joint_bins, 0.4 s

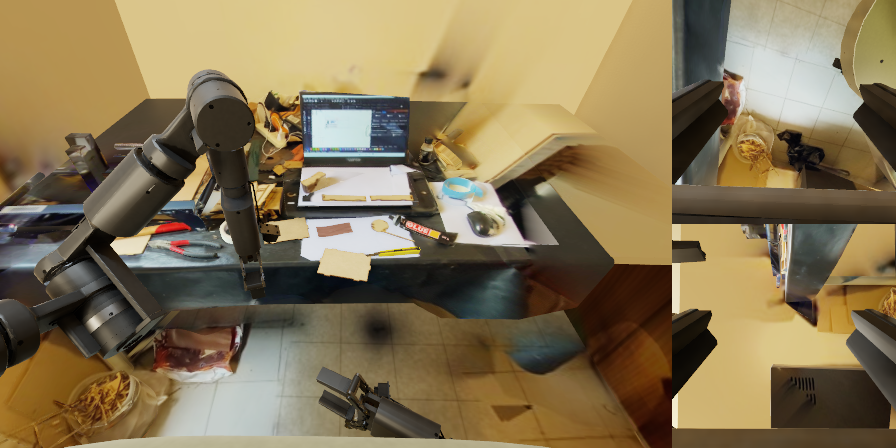R joints -120 91 77 -102 96 52 -22, 353 25 15, 45 89 -1, 0 -1 -100, 78. L joints -150 -107 135 -79 -41 127 8, 507 150 119, 0 0 -100, -96 -29 0, 78. Torso joints 0. Base. Camera 116 -1 598, 75 0 -66, 1 -100 1

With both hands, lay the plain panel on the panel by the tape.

128 128 128 128 128 128 128 255 128 128 128 128 128 128 128 255 128 144 130 121
